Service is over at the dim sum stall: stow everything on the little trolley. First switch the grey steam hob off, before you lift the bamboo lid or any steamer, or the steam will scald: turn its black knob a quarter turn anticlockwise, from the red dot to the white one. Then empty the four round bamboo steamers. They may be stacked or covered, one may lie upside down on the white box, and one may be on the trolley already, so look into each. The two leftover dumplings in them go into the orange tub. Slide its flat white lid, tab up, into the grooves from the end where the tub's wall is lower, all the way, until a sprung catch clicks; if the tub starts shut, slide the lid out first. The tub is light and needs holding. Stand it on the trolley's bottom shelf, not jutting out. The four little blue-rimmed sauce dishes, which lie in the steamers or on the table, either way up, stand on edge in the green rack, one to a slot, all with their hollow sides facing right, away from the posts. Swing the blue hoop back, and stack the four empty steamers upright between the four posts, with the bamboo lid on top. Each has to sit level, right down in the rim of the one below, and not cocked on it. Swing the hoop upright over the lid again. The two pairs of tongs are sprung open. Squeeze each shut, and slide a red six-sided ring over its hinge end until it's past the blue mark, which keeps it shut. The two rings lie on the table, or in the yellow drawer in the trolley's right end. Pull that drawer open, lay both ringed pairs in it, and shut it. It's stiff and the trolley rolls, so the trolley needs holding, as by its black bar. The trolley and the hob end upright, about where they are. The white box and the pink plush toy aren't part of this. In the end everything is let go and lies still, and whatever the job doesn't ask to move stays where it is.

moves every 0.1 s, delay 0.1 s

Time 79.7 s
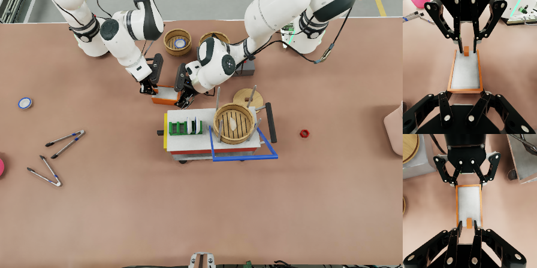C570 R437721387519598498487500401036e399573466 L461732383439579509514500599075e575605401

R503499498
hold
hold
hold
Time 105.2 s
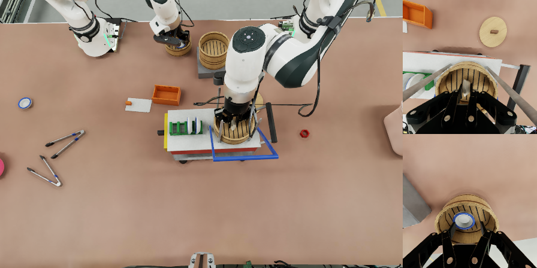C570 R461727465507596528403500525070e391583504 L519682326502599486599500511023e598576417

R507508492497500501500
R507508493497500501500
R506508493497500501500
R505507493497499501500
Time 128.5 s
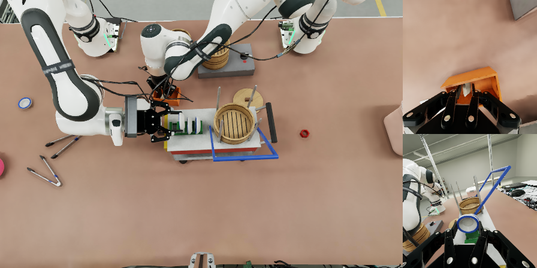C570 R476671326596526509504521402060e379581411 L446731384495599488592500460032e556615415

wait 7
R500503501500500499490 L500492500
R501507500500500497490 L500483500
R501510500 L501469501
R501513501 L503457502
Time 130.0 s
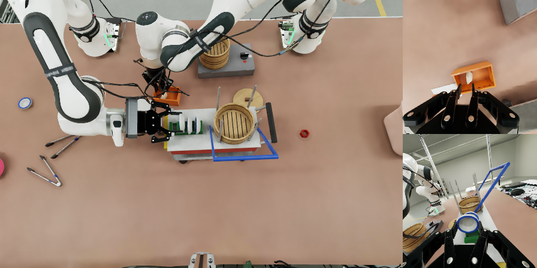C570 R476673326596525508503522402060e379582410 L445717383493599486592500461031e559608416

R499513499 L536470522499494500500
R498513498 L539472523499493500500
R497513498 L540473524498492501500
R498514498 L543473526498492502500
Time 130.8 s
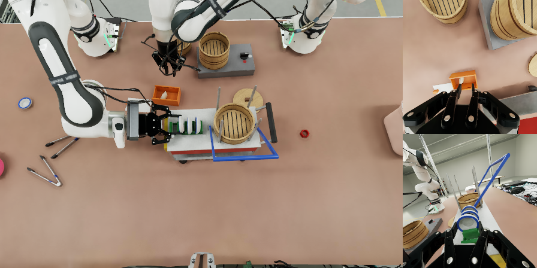C570 R475679327596526508503522402060e380584408 L460700395495598480596499472031e572587424

R500504497 L551478527498491502500
R500504497 L551481527499492502500
R500504497 L552483527499492502500
R500504497 L552483527500492502500
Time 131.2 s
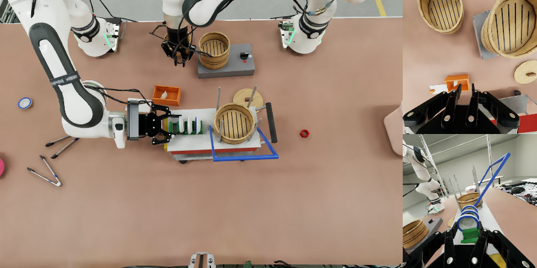C570 R474679327596525509503521402060e380584407 L470694402497598478598499479031e580577431

R501504497 L552484526500492502500
R502503497 L551484526500492502500
R502502497 L551484525501493502500
R502501499 L551484525501493502500
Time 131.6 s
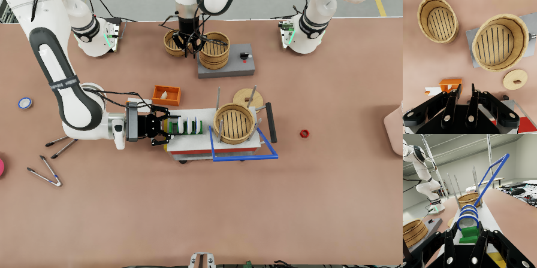C570 R474680326597523509504521402060e380585406 L481690410498598480599499484031e589570438

L551484524502494502500
L552486523502495502500
L552488522503495502500
L552491520503495502500
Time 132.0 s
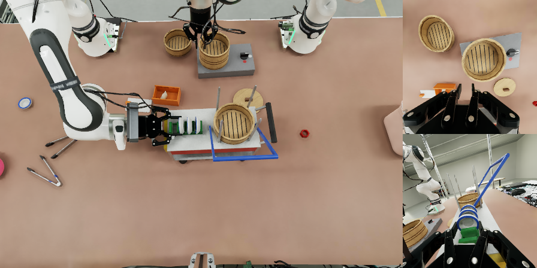C570 R475680326597523509504521402060e380585406 L493687418499599484599499490031e598565448

L552493520504495502500
L551497519504494502500
L549499518504494502500
L539500512502495502500
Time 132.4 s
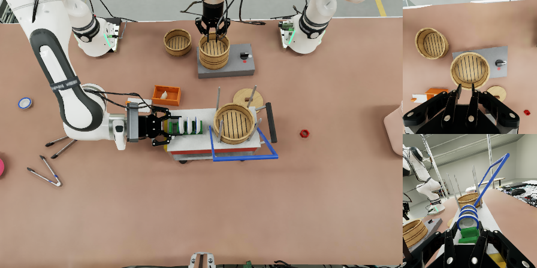C570 R475680326597523509504521402060e380585406 L505686426501600491600499495031e606562457

L534500510502495502500
L530500508503495502500
L528500508503496502500
L526500506503496502500
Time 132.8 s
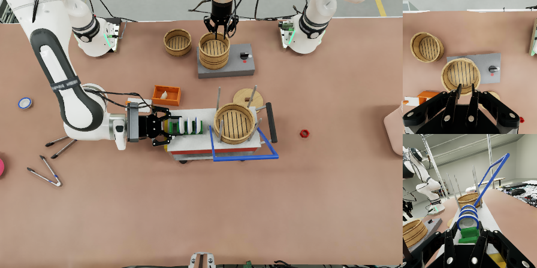C570 R475680326597523509504521402060e380585406 L512687430502600495600498499031e612562463

L523499505502497502500
L521498504501497502500
L520498504501497502500
L519498504501497502500
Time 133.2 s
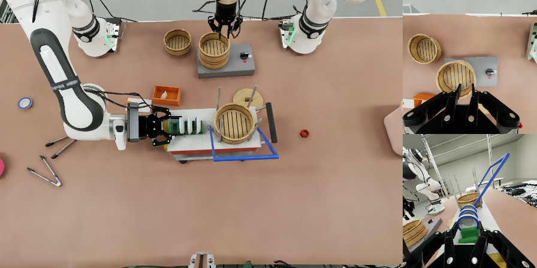C570 R475680326597523509504521402060e380585406 L516688431502600498600498501031e614562465

L520498504501498502500
L520498504501498502500
L518497503
L515496501
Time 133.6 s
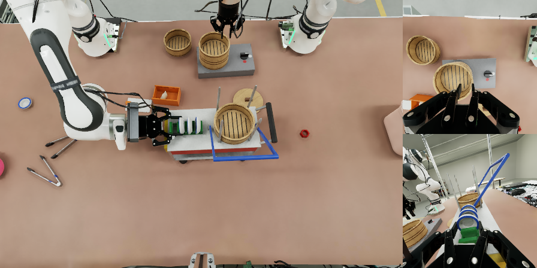C570 R475680326597523509504521402060e380585406 L519688433502600500600498502031e616562466

L513496500
L511496500
L511496500
L511497500
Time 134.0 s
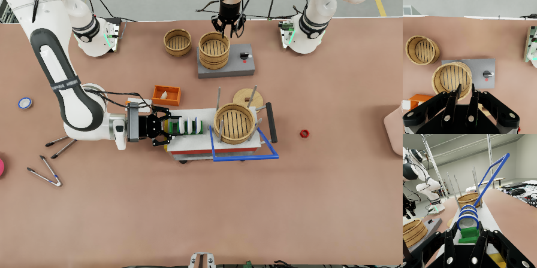C570 R475680326597523509504520402060e380585406 L519688433501600500600499502031e617562467

L510496500
L507497499
L504497500
L500499500
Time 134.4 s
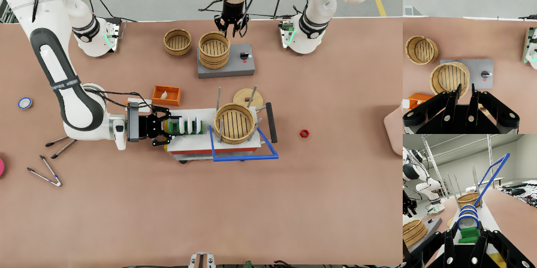C570 R475680326597523509504520402060e380585406 L522687433500600500600500503031e620562469

hold
L497502500
L497502500
L497502500
L497502500
L497502500
L497502500
L497502500
R499500500501501500514 L497502499
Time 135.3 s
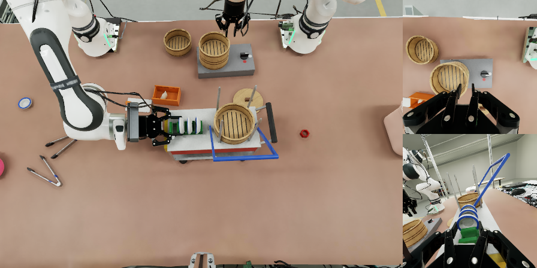C570 R475680326597523509504520402060e380585406 L523687433500600499600500503031e621562470

R500500500501501500514 L497502499
R500500500501500500514 L497501499
R500500501500500500510 L498500499
R503497504 L498499499
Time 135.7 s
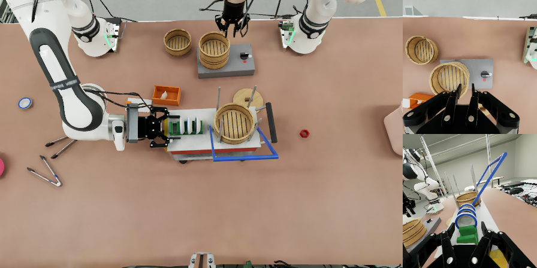C570 R474681325597525508502521402073e380585406 L522688433500600500600500503031e621562470

R504497506 L499498499
R505497506
R504497506
R504498505
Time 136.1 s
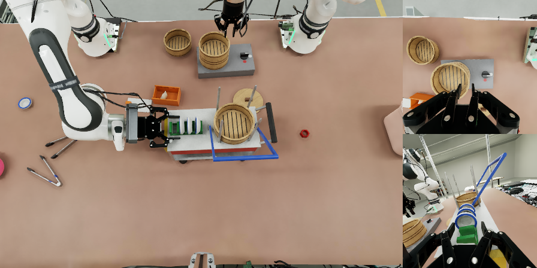C570 R474681325597524508503521402073e380585406 L522687433499600500600501503031e620562469

R502498503
hold
R492493500 L502507499
R485486498 L503514498
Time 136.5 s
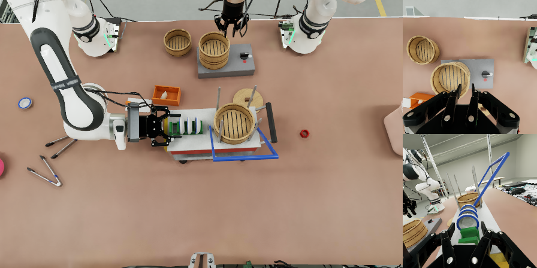C570 R475680326597524509504521402073e380585406 L522687433499600500600501503031e620562469

R471482499500500502500 L503523497
R460479501500500504500 L503530497
R452486506500500507500 L504534497
R449494512500500510500 L504536498
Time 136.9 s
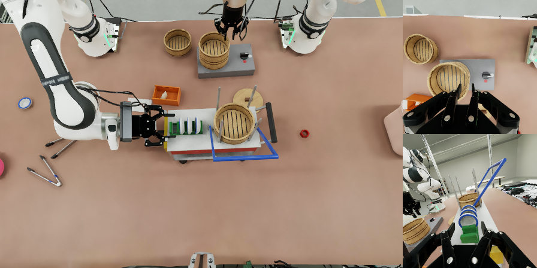C570 R468677325596526509504520402073e378583408 L522692432499600501600501504031e617562467

R450502516499500512500 L503532498
R451506517499500513500 L502529499
R452509516499500514510 L502520500
R453509515499500514510 L502512500
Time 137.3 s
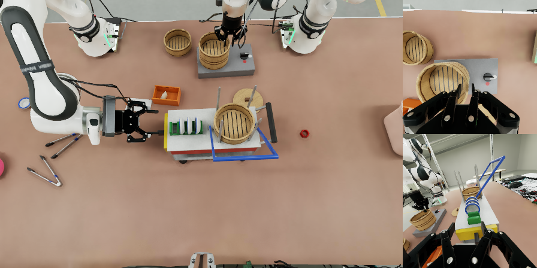C570 R454677329592537511504520402073e373577414 L522701432500600502600500503031e612562462

R452509514499500514510 L503506500
R452509513498501514500 L503502499497499500500
R452509513498501514500 L503501499497499500500
R452508513498501514500 L503501499
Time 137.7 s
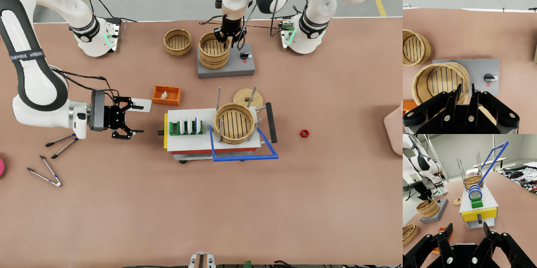C570 R440681333586550512502519402083e370573419 L522703432500600502600500503031e610562460

R452508514498500514500 L503501499
R452507513498500514500 L503500499
R452507513498500514500 L502499499
R452507513498501514500 L502498499
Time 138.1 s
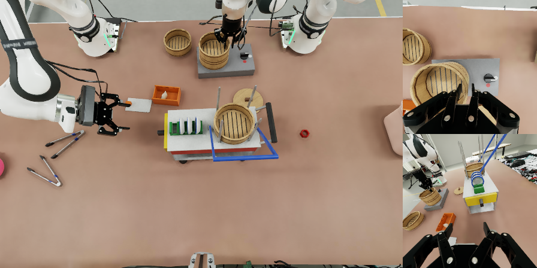C570 R426685338578562512501518402083e367569424 L522703432500600501600500504031e610562460

R453507513498501514500 L501498499
R453506513498501513500 L501498499
R453506513497500513500 L501498499
R452506512497500513500 L501498500
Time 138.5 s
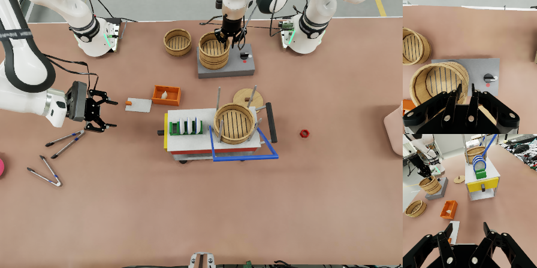C570 R412688342568572513500517402083e364567429 L522703432500600501600500504031e610562460

R452506512497500514500
R453506512497501514500
R453506512497501514500
R453505512497500513500
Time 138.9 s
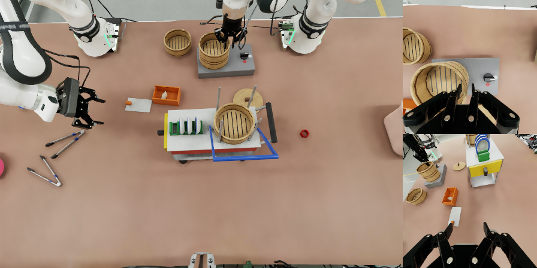C570 R397692346556582512499516401083e361565434 L523703432500600500600500504031e610562461

R453505512497500513500
R453505511497500513500
R453505511497500514500
R453505511497500514500
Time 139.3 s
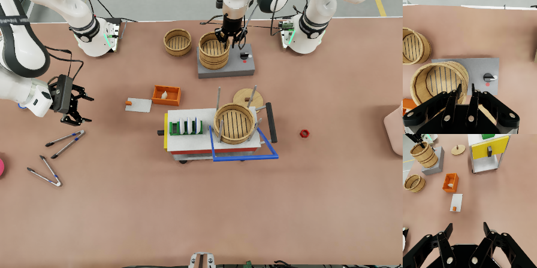C570 R383695350544589512499514401083e358564438 L523703432500600500600500504031e610562461

R454505511496500513500
R454505511496500513500
R453505512496500513500
R453505512496501513500
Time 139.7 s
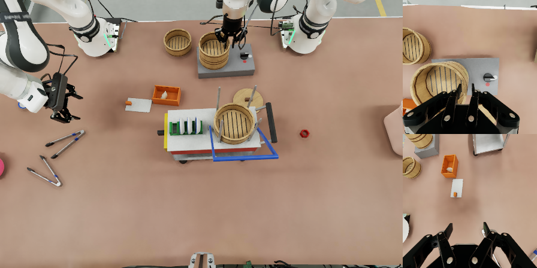C570 R369698354531594512498513401083e356563442 L523703432500600500600500504031e610562461

R454504511496500513500
R454504511496500513500
R454504511496500513500
R454504511496500513500
